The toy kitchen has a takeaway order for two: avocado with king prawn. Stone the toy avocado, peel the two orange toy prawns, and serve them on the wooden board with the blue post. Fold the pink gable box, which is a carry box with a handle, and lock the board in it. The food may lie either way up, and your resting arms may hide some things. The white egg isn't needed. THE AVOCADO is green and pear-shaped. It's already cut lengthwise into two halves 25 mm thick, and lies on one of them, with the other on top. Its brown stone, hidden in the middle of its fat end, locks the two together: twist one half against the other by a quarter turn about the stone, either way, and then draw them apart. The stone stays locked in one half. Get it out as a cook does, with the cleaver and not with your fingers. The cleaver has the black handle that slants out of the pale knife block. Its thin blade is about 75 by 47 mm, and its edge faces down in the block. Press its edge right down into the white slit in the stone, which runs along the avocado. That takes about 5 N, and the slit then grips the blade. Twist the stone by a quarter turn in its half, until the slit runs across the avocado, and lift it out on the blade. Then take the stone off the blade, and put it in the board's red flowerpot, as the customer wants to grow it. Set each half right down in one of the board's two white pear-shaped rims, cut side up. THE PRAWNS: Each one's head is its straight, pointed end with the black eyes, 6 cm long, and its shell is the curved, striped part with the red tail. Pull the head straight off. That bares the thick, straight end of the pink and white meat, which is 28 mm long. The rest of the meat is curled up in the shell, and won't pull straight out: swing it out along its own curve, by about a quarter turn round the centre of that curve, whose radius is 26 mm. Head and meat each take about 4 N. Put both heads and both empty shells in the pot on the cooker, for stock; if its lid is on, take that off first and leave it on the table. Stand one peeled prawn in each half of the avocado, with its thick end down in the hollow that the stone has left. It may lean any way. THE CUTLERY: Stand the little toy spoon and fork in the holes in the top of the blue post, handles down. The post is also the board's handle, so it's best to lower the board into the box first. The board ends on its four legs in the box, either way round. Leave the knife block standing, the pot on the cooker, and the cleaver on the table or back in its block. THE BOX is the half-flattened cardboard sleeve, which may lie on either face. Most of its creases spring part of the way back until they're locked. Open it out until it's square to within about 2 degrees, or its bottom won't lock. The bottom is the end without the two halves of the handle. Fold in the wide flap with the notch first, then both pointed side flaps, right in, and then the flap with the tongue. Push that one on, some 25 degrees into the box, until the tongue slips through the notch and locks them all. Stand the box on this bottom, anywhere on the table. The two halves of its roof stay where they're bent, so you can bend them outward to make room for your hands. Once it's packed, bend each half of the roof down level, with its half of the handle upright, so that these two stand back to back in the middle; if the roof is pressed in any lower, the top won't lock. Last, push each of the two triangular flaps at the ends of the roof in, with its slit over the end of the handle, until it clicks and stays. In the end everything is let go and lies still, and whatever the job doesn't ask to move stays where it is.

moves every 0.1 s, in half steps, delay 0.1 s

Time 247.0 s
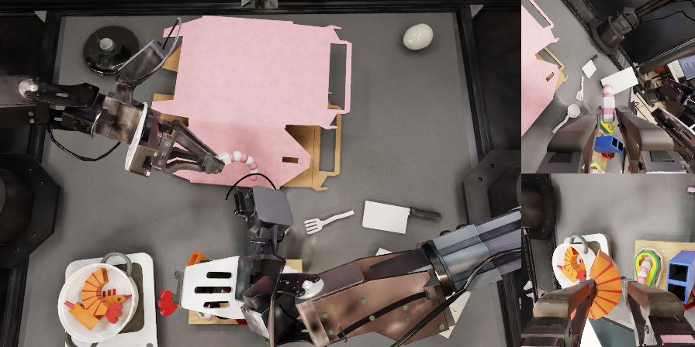C576 R476631249440579511420441490024 L488620287590540482483571568014

R450488497532464506490 L502492532533504485490
R448488501531466507490 L503496533532504487490
R447486498529466506490 L503500533532504487490
R447484498529466506490 L504500531532504487490
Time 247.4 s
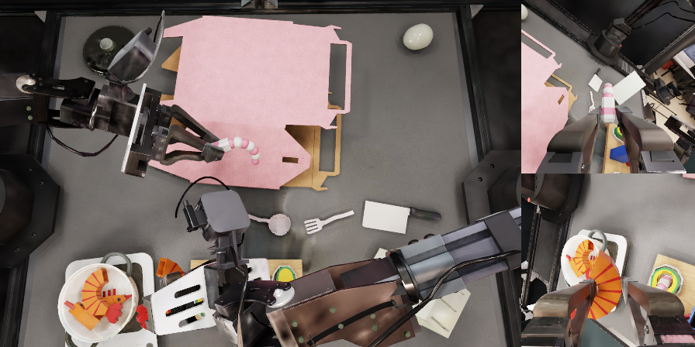C576 R468630248435576511426442465024 L488618291592535486491556582014

R447484498529466506490 L503498533532502487490
R449482499529466506490 L502502523517500492490
R450482497529466506490 L500504514
R449482494529466506490 L500506507
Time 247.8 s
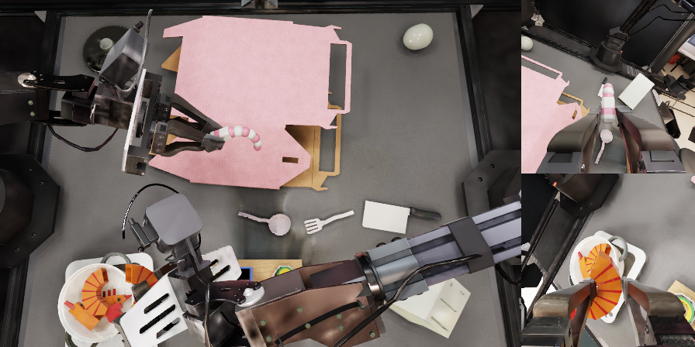C576 R458629247431571510440450437024 L488618294594531489496544590014

R448482496529468506490 L502504508
R449480494526468507490 L500506507
R449478494526466507490 L500506507
R448476496526466507490 L501506506
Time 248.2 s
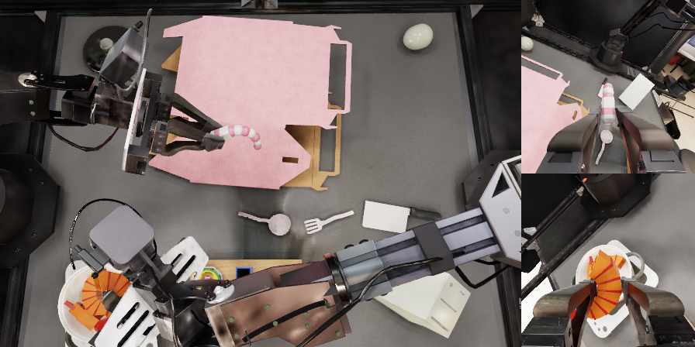C576 R449628246427568507457462418024 L488618294594531489496544590014

R448476496526466507490 L501506506
R449478494526468507490 L500506504
R452484494526468507490 L501504506
R463512496520474505490 L501506506
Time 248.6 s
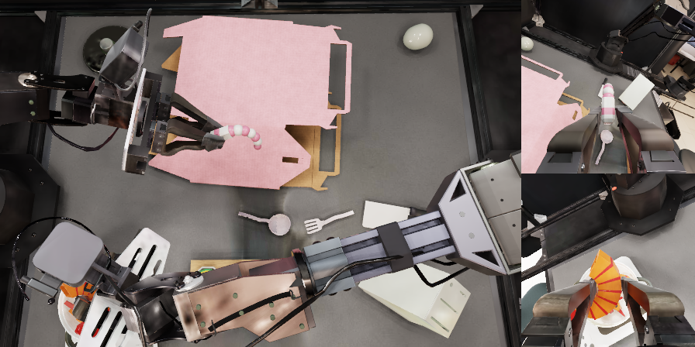C576 R440628245424565503477477405024 L488618294594531489496544590014

R472538497514480504490 L501504506
R480544497510486504490 L500506507
R490538496505492503490 L501504506
R498534499 L501506506
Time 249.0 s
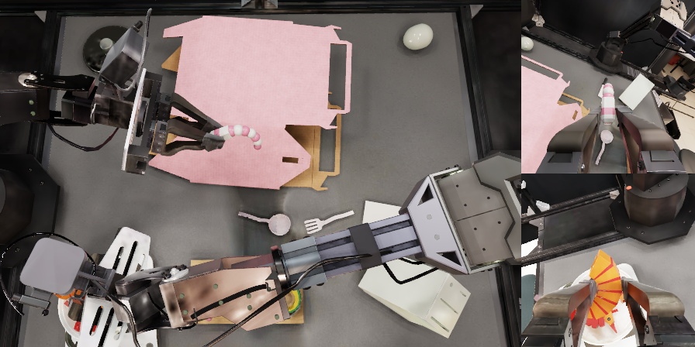C576 R436635245423564501485482403024 L488618294594531489496544590014

R503536499 L501506506
R503528499 L501502506
R503514499
R503508499 L501500506
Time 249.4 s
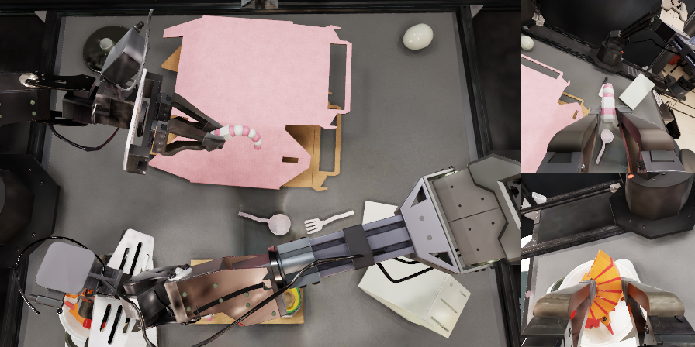C576 R436642245423564500486483402024 L488619294594532489495544590014

R503510499
R503510499
R503510499
R504512498
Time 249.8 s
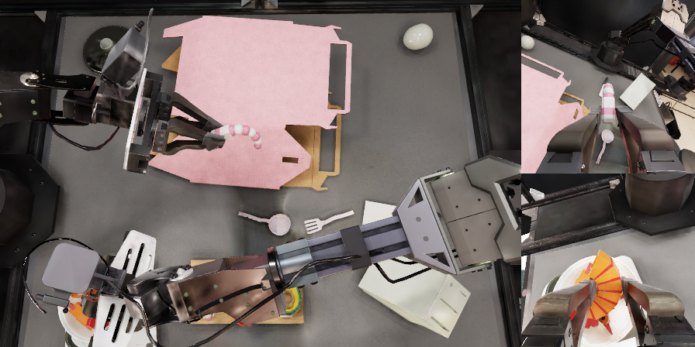C576 R436644245423564500486483402024 L488619295594532489495544590014

R504510500
R504506498
hold
R502494501
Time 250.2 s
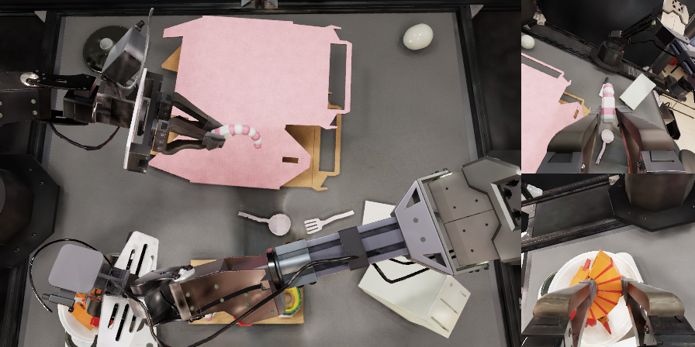C576 R436647244423564500486483402024 L488619295594532489495545589014

R503494502
R502490501
R503492499
R503490499
R503490499
R504490498
R503490499
R503492499
R503490499
R503492499
R503490499
R503490499498502499514
R503490499498502499513
R503490499498502499511
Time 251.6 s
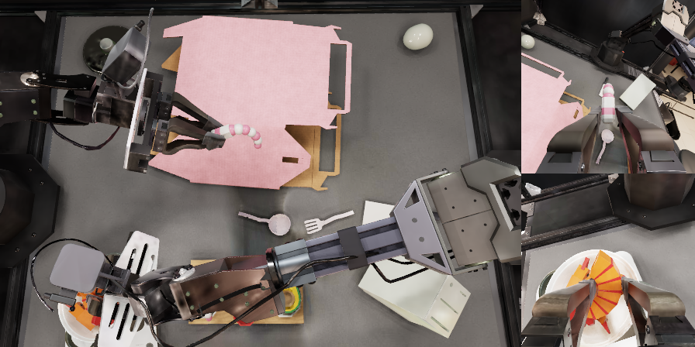C576 R436648245424564501485483403036 L488619295594532489495545589014

R501486498
R499484497
R499482497
R499480497
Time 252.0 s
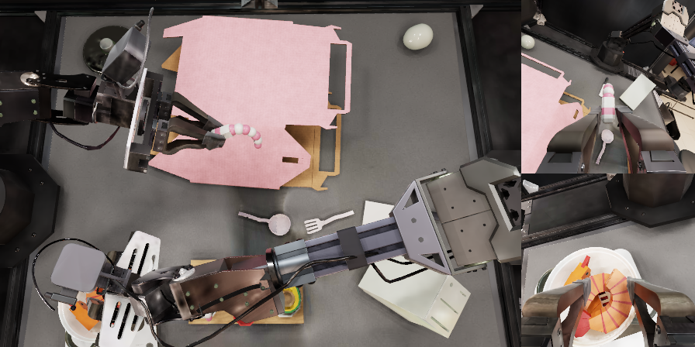C576 R437648245424565501485484403036 L488619295594532489495545589014

R498480499
R498482499
R500486500
R519456493498500503500
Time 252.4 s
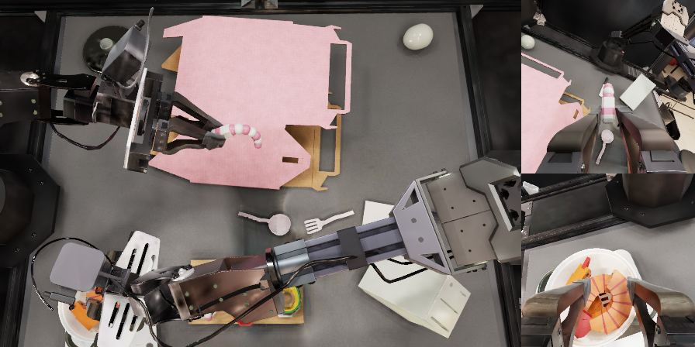C576 R437648245424565501484483403036 L488619295594532489495545589014

R540426485
R556404490500496504500
R565398491500492504500
R567396513496490502500
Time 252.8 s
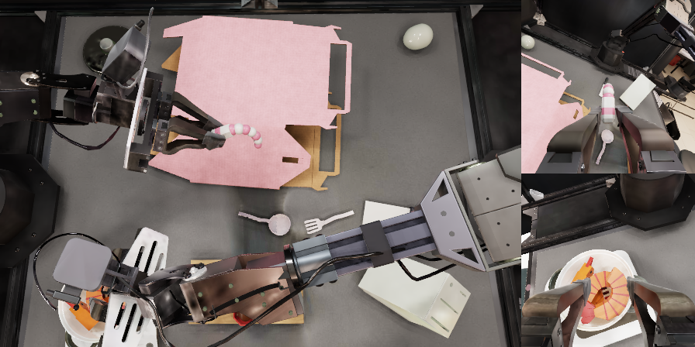C576 R445635245423564499486481403036 L488619295594532489495545589014

R567392537494488501500
R568390554492488502500
R568392565492488502500
R574404567489488503500
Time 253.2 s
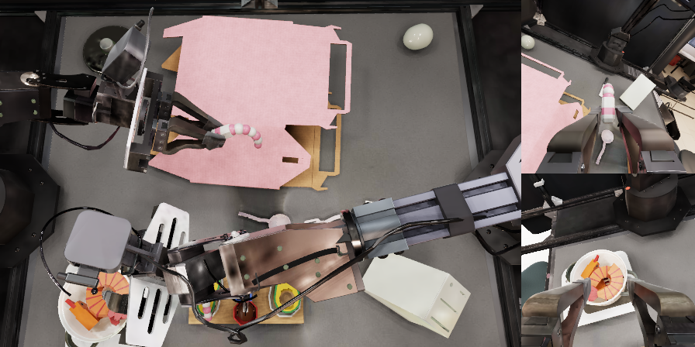C576 R456616253423563490494478403036 L488619295594532489495545589014

R579412563489486503500
R576434556489486503500
R570452550489488503500
R567466548490490501500
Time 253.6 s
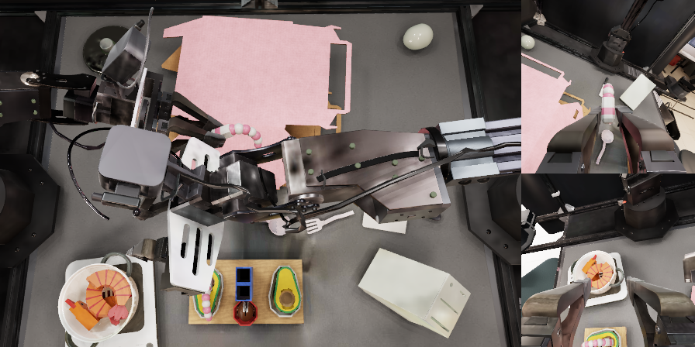C576 R467605262423560481503474404036 L488619295594532490495545589014

R546482528493494500500
R546488528492494502500
R553490535492492505500
R561484545491492506500
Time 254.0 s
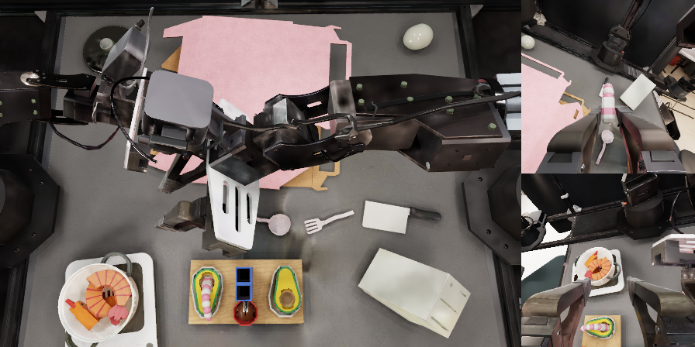C576 R477599269422557474510470405036 L488619295594532490495545589014

R544490539493496503500
R546498536491496504500
R555506536490496505500
R564504549490498508500
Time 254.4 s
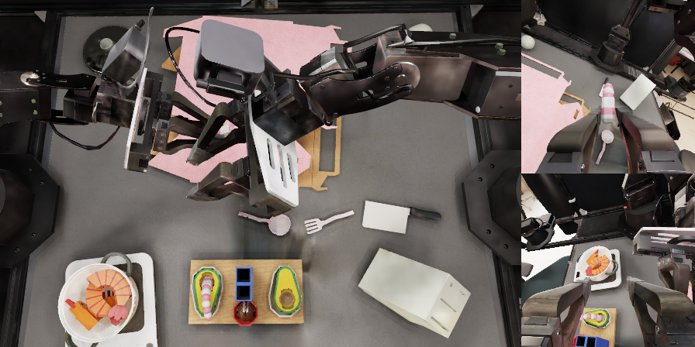C576 R484597276420552470514468406036 L488619295594532490495545589014

R544508539492500505500
R544520535491502504500
R552528534490502505500
R560532547488504509500
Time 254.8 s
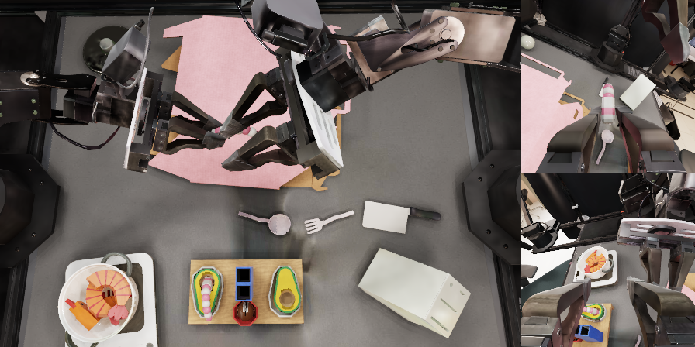C576 R493597283417546469515466407036 L488619295594532490495545589014

R543528536490504505500
R541540532489506503500
R545552530489508503500
R553560540487510502500
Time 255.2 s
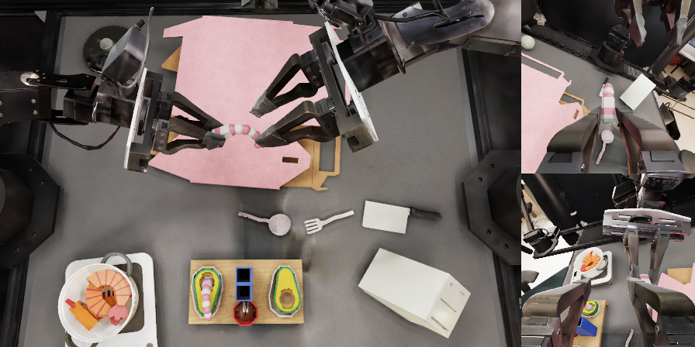C576 R502601292413540471513463408036 L488619295594532490495545589014

R538552533488508500500
R519562526488508500500
R505578519488510500500
R500582519488510497500
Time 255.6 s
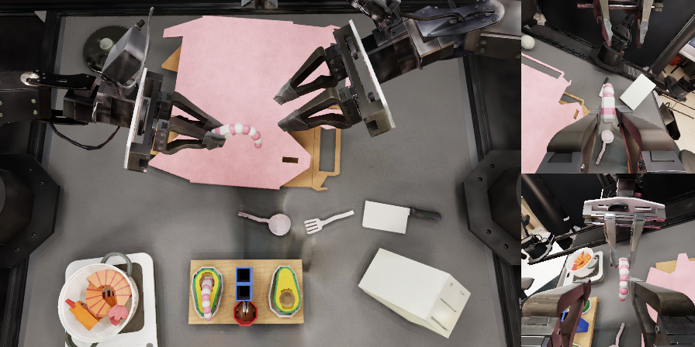C576 R505607297410536474510460409036 L488619295594532490495545589014

R478564505489506495500
R463550491493502496500
R457538483
R468526480
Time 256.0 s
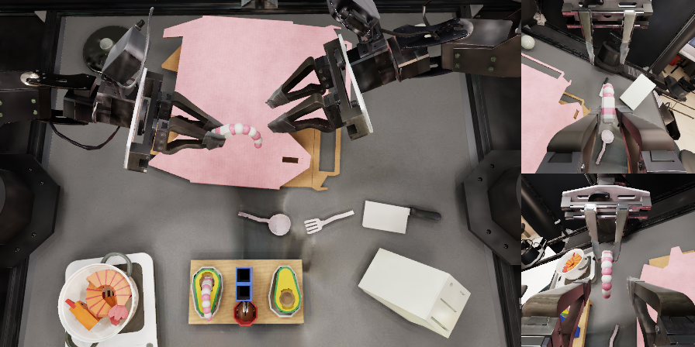C576 R500614298409536477506458410036 L488619295594532490495545589014

R472522485
R473524486
R473526486
R482522487
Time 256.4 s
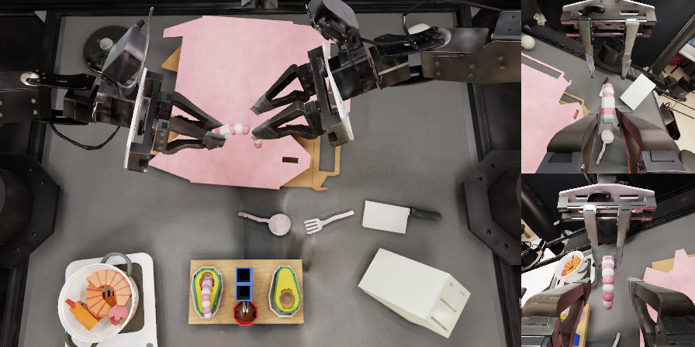C576 R496615297409535477506457410036 L488619295594532490495545589014

R486520489
R483520489
R481522486
R482520484
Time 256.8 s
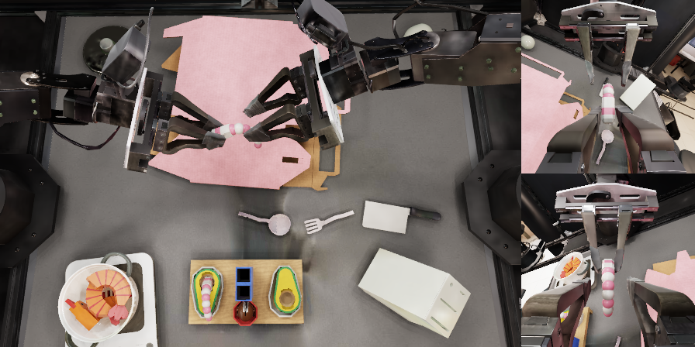C576 R494616297409535477506457410036 L488619295594532490495545589014

R483520485
R489518488
R494518491
R495516492
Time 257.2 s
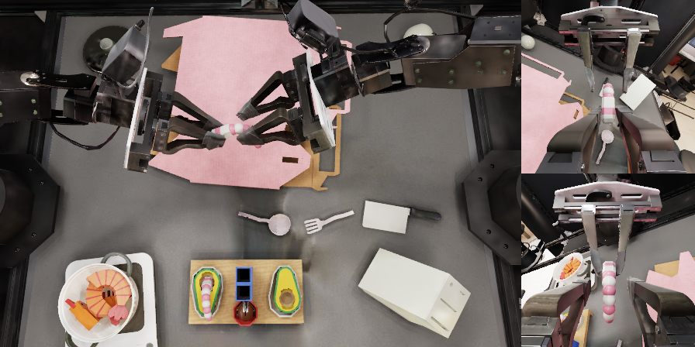C576 R492616296409535477506457410036 L488619295594532490495545589014

R496514488
R498516492
R496516491
R496516491
R498516492
R497514489
R496516491
R498516492
R497516489
R496516491
R496516491
R496516491
R501522491
R503524492
R506530494499496494500
R507534493497496493500
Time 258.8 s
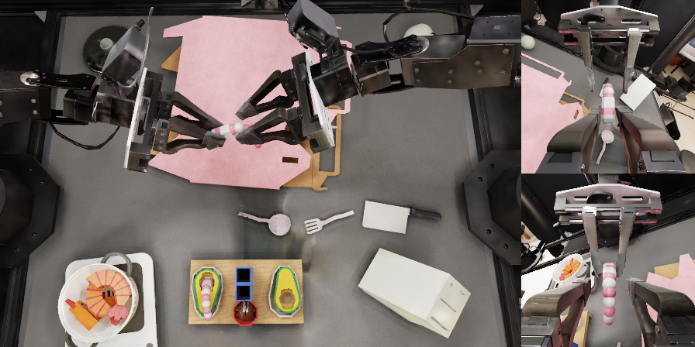C576 R492616296409535477507458409036 L488619295594532490495545589014

R506532494497498493500
R506532494495498492500
R503530495495498492500
R503528495496498495500
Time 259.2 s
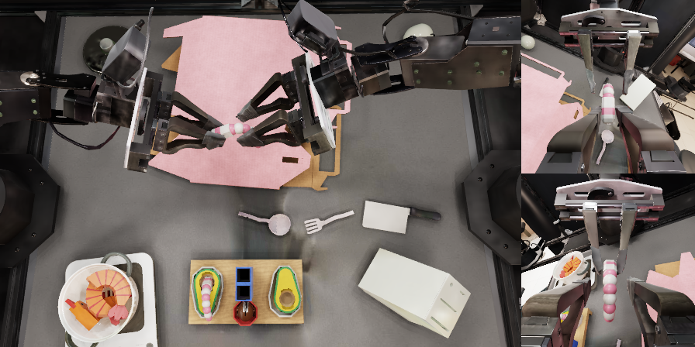C576 R493617296410536476507458410036 L488619295594532490495545589014

R503526495496500495500
R503524495496498495500
R504526493497498493500
R503524495
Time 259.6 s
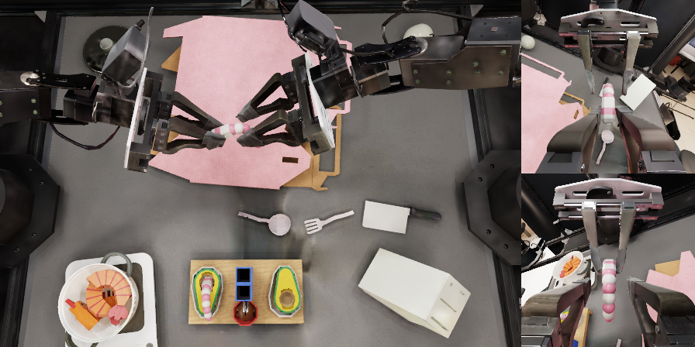C576 R493617296410536476507458410036 L488619295594532490495545589014

R504524493
R503524495
R503522492
R501522494
R503524495
R503524495
R503522495
R504524493
R501522494
R504522493496498495464
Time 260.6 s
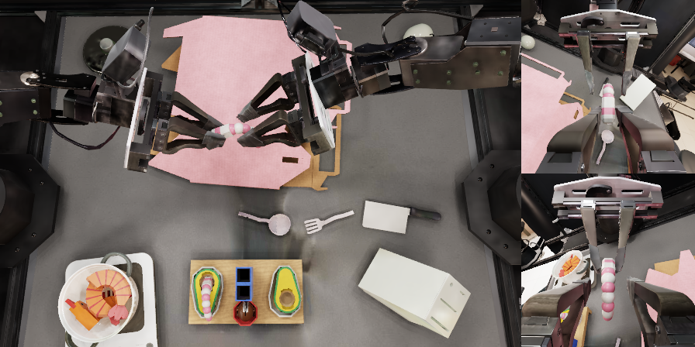C576 R493617296410536476507458410036 L488619295594532490495545589014

R503522495498498496464
R501522494496498495478
R503524495496498495488
R503524495496498495488
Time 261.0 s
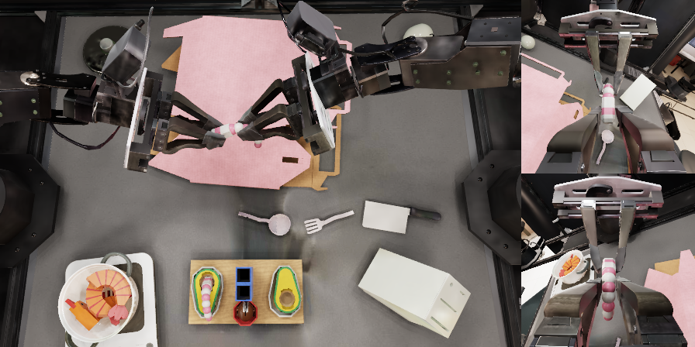C576 R493617296410536476507458410013 L488619295594532490495545589014

R503522495498498496488
R503522495
R503524495
R503522495
R502522497
R502522497
R503522495
R503524495496500495490
R503522495
R504524493
R504524493
R503522495
R503522495
R503522495
R502522497
R503522495
R503520495
R502520497
R503522495
R503522495
R503522495
R503524495
R503522495
R502522497 L500500500500500500534
R503524495 L500500500500500500534
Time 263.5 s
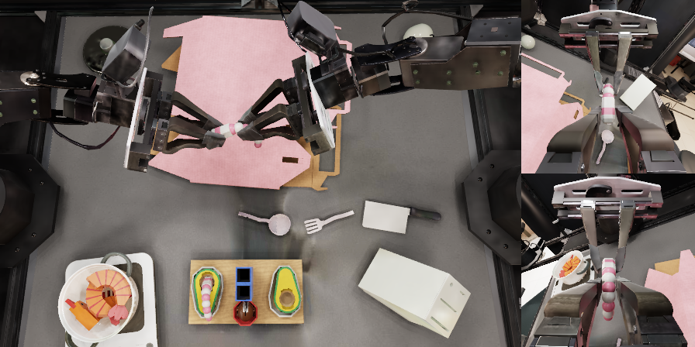C576 R493618296410536477506457410013 L488619295594532490495545589030

R503520495 L499500502500500500527
R504520498 L500500500500500500507
R503518495
R503518495
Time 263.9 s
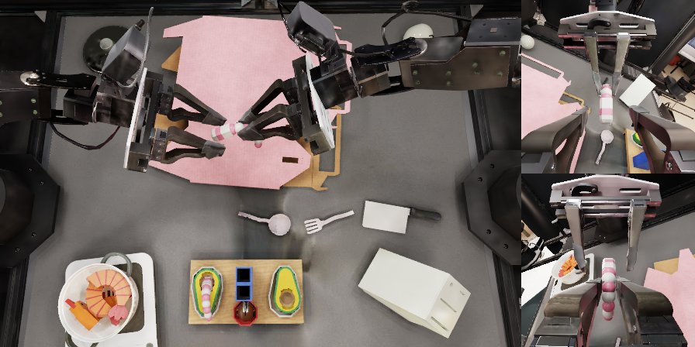C576 R493618296410536477506457410013 L488619295594532490495545589047

R503518495
R503518495
R503518495
R516514486503490495490 L471490498501504503500
R527504479509484494490 L443480497500506507500
R533494478512482496490 L429476501502506508500
R526494466518474494490 L440482486510514518500
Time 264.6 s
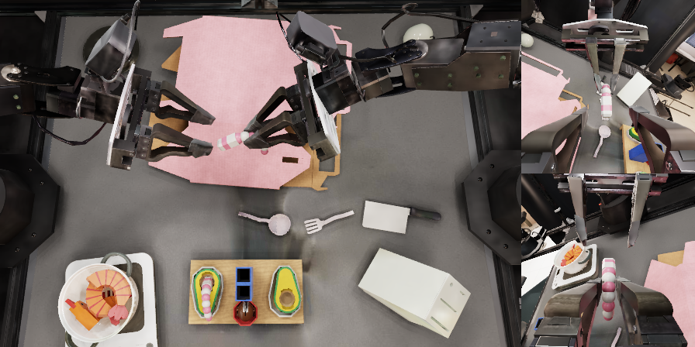C576 R497620292414541470513462409013 L480614294593535486496545589047

R517506457524468491490 L455490467515522528500
R512512451528464489490 L465492462521524534500
R509510444528462489490 L468492461526522535500
R508514441526462488490 L469492462530518535500
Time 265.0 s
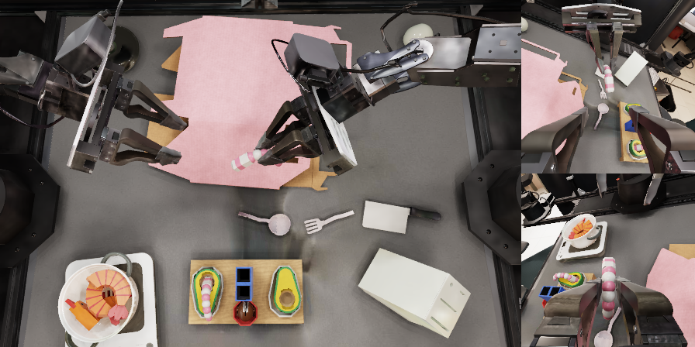C576 R500623284425553461529474408013 L474613288582554480498537593047

R509516444526464488490 L470492465534514533500
R509518447526464488490 L472490469539512529500
R509516447528464489490 L472490469542510526500
R509518447528462489490 L474490470546506521500
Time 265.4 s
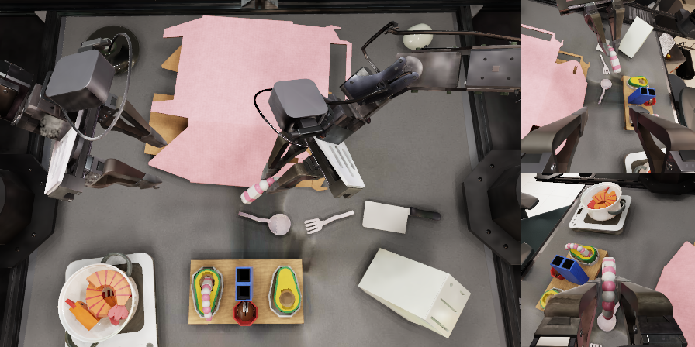C576 R503627276437564456545484412013 L469613282570570487498520598047

R509518447526464488490 L476488471549506516500
R509516447526464488490 L487490483534504507500
R509516447526464488490 L500488496519502500500
R509516447526464488490 L505492508507498497500
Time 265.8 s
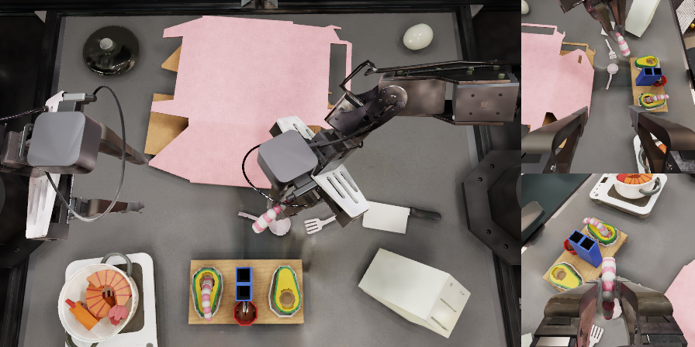C576 R506631266455577455565494424013 L465612277564577500500501600047

R509516447526464488490 L506492506
R509516447525464490490 L506492501
R508516449525464490490 L506494501
R508514449525466490490 L506494501
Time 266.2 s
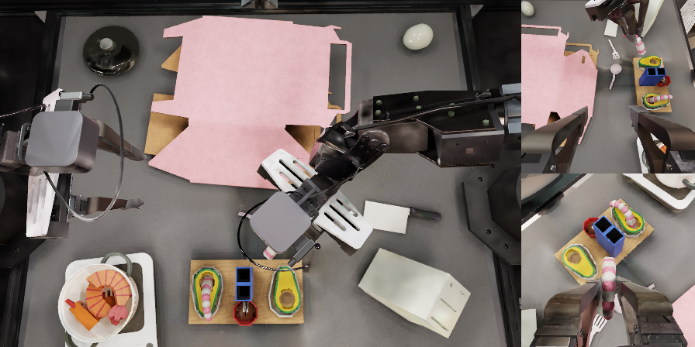C576 R509635258469586459578499438013 L465612277564577500500500600047

R509514447526464488490 L507492500
R509514447526464488490 L506494501
R511514448526464488490 L506496501
R509518447525466490490 L506496501
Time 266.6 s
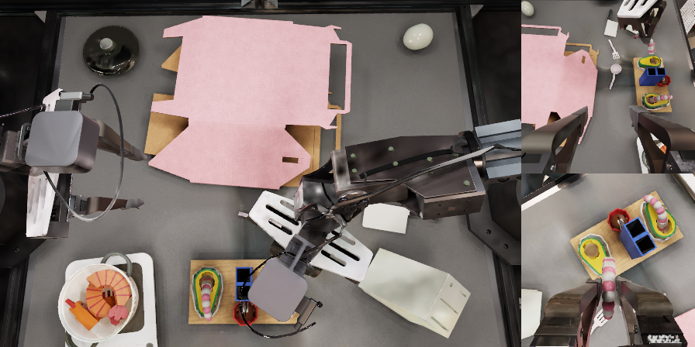C576 R512639249486595471591500459013 L465612277564577500500500600047

R508520449527464491490 L506494501
R507530462519474493490 L506496501
R504532474512484496490 L506494501
R498528487506494499490 L506494501
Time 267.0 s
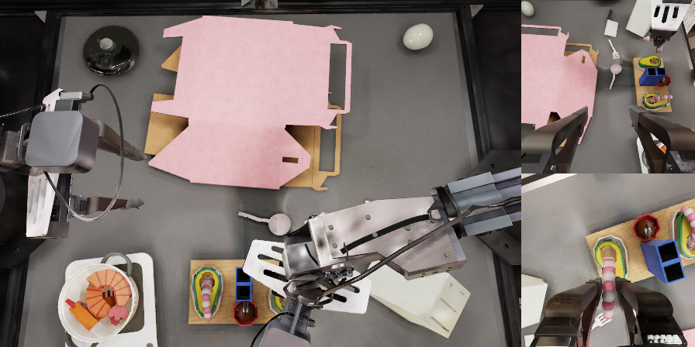C576 R514644244495598479596499472013 L465612277564577500500500600047

R498526492503496499490 L506496501
R501524491503496499490 L506496501
R504520490 L506496501
R505520492503494499490 L506496501
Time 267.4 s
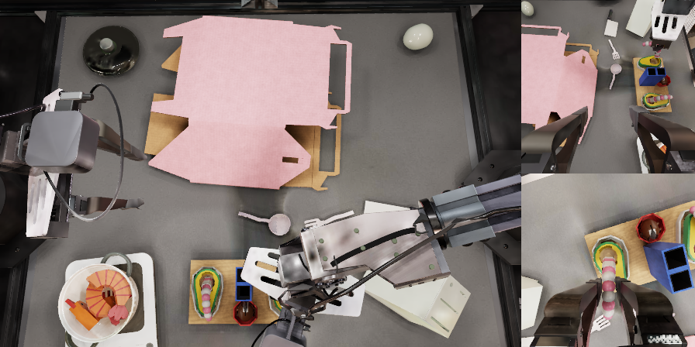C576 R513648243495598481596499473013 L465612277564577500500500600047

R507520493 L506496501
R504518493 L506494501
R506518494501496498490 L506494501
R503512495 L506494501
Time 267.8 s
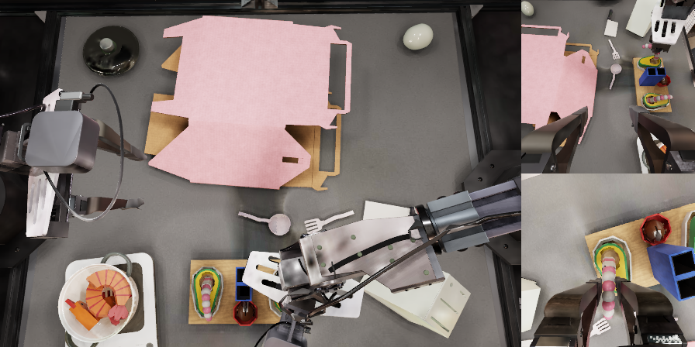C576 R514651243496598482597499474013 L465612277564577500500500600047

R503508495 L506494501
R504502493 L507494500
R503502495 L507494500
R503502495 L506494501
R503500495 L506496501
R503500495 L507494500
R503500495 L506494501
R503502495 L506494501
